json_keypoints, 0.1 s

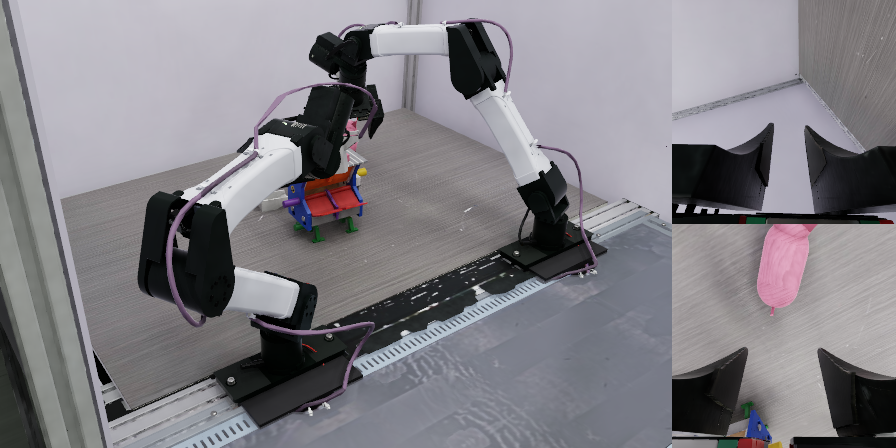R 480 -180 109, 43 -29 -85, -45 -89 7, 76. L 210 234 254, 93 -6 -36, -36 9 -93, 35. Camera -726 720 745, 71 -50 -50, -58 -82 0
{"right": {"points": [428.3, -145.3, 211.6, 501.7, -136.7, 105.5, 458.8, -222.6, 112.5]}, "left": {"points": [98.2, 240.4, 297.3, 200.2, 236.0, 228.4, 219.7, 231.2, 279.5]}}

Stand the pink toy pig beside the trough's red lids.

{"right": {"points": [455.5, -127.7, 199.6, 551.7, -140.9, 114.1, 489.2, -214.8, 110.1]}, "left": {"points": [98.3, 240.2, 297.1, 200.2, 235.7, 228.2, 219.8, 231.0, 279.6]}}
